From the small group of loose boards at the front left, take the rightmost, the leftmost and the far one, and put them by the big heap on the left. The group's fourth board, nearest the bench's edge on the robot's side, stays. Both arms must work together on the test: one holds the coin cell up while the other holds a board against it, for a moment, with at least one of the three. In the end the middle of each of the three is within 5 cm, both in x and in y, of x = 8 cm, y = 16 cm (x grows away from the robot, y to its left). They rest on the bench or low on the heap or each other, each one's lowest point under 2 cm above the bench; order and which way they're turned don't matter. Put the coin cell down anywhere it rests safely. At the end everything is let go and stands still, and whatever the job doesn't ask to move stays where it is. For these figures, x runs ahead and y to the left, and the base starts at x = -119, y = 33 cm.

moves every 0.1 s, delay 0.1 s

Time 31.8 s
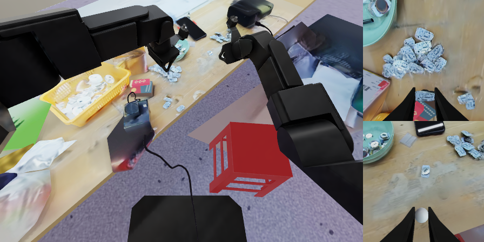C561 R539609387467574559589504545018e579583284 L483607365497599513566511426026e427539308

R507523508495506493490 L477528505498494507500
R505523503497501498490 L483528503499496503500e507503501
R507518501 L487525499498498502500e504502501
R507513501 L486518498498498503500
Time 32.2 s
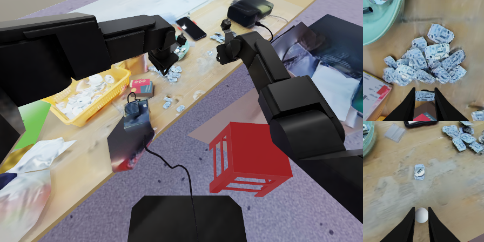C561 R539616390475578557592501539018e575580288 L480615367490599512569516429026e432539309

R505505502 L489509501
R505503502 L489509499
R504501502 L488508499
R504500502 L489506499
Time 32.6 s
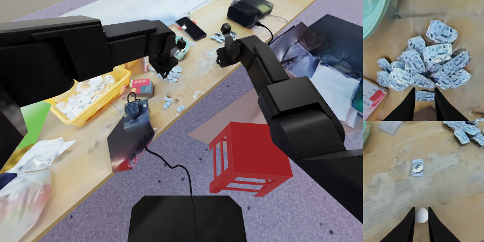C561 R539619390475579557592502538018e575580288 L480617367490599512569516429026e434540309

R504500502 L489505500
R504500502 L489505500
R504500502 L488505500
R504500501 L490504499
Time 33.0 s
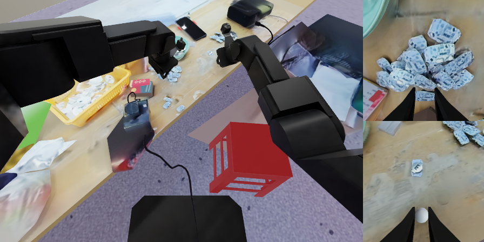C561 R539619390476579557592501538018e575580288 L479618367489599511569516430026e434540309

R503500501 L492502500
R503500500 L494501500
R503500500 L494500501
R503500500 L494500501
L495500501
